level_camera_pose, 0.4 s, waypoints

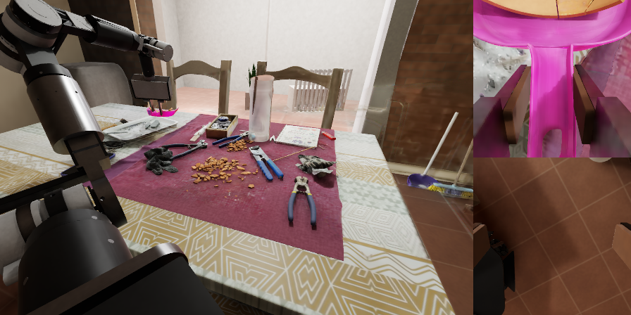R 539 230 -291, 19 96 22, 64 4 -76, 74. L -343 282 960, -9 92 38, 100 7 6, 24. Base. Head 50 28. Camera 387, 0 46 89, 100 0 0
R635558177519596522564504424074 L414570490491592538600507506024 B500500500 E500500

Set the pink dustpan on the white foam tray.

L414571504475591535588506547000 E499500
